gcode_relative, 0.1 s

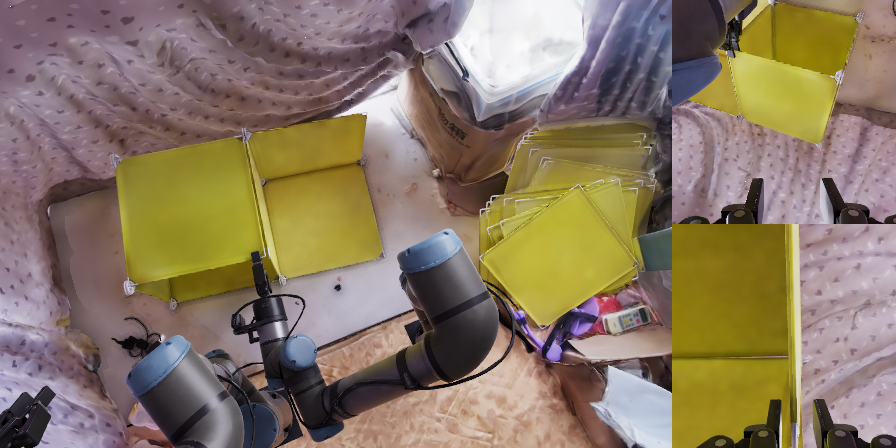R 375 117 370, 99 -12 -8, 7 -5 100, 24. L 196 476 798, 60 -37 -71, 15 92 -36, 41. Camera 69 29 1606, 24 -10 -96, -39 -92 0

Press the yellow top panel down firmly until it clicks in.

T1 G91 G1 X-7.1 Y1.1 Z2.6 A0.1 B3.4 C0.9 S24.3
T2 G91 G1 X0.0 Y0.0 Z0.0 A0.0 B0.0 C0.0 S40.2
